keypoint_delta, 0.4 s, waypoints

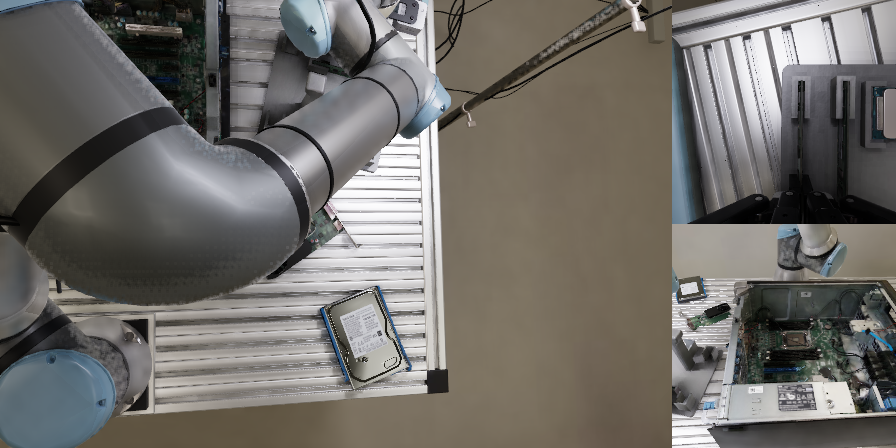R 183 831 371, 0 100 1, -20 1 -98, 3. Camera 867, 20 98 8, 98 -20 0

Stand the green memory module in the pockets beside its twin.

R500500500503500516497500484
